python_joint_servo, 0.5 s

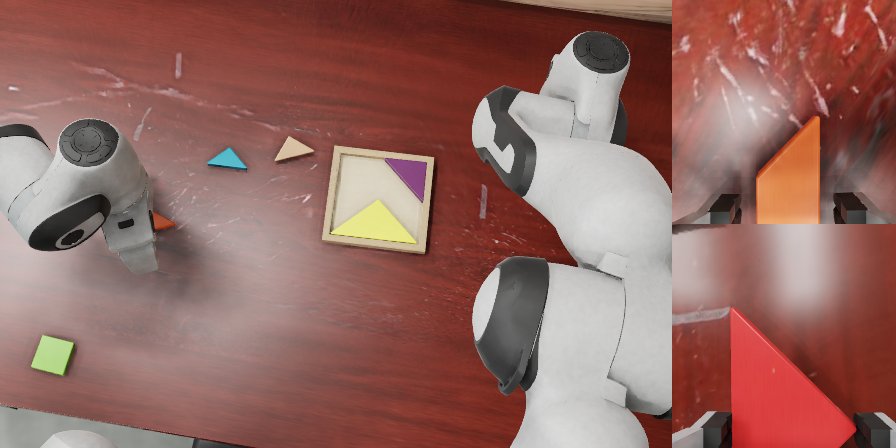R joints -9 46 5 -95 -5 139 -43, 677 -275 56, -1 1 -100, 100 -6 -1, 67. L joints 72 47 -51 -134 73 144 70, 458 314 17, 0 0 -100, -89 -47 0, 50. Camera 91 -64 1226, 33 6 -94, 19 -98 0
right.servo_j([-0.154, 0.800, 0.083, -1.651, -0.082, 2.434, -0.759])
right.gripper.move(0.067)
left.servo_j([1.252, 0.826, -0.888, -2.331, 1.278, 2.507, 1.216])
left.gripper.move(0.050)

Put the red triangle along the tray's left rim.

right.servo_j([-0.029, 0.678, 0.047, -1.825, -0.023, 2.505, -0.382])
right.gripper.move(0.061)
